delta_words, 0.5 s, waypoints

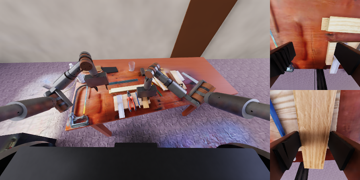R 80 633 380, -1 100 1, 99 1 12, 46. L -271 551 429, 1 100 0, 98 -1 22, 72. Base. Head 0 53. Camera 678, -1 80 60, 100 1 0

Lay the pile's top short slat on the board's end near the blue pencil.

R down 6 tipaway 0 close 40 L right 0 tipaway 0 close 1 B500500500 E500500
